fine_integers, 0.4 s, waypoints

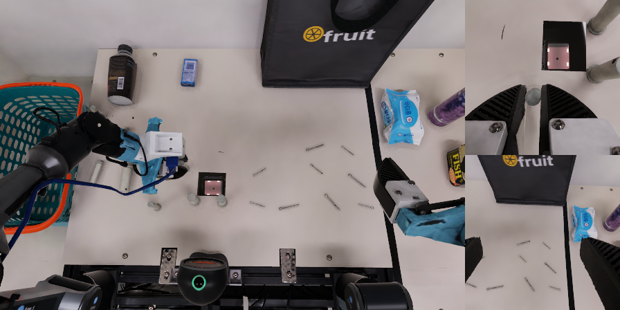R 199 -282 332, 77 2 -64, 4 -100 2, 96. L 276 107 50, 1 -50 -87, -100 0 -1, 13. Camera 107 -24 691, 29 1 -96, 1 -100 -1
19932,-28208,33174,28384,718,13368,9560,27611,10707,5031,19327,-19277,5245,1280

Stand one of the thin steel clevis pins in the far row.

19941,-28218,33187,28377,715,13374,9560,27629,10696,5993,19242,-19345,5225,0
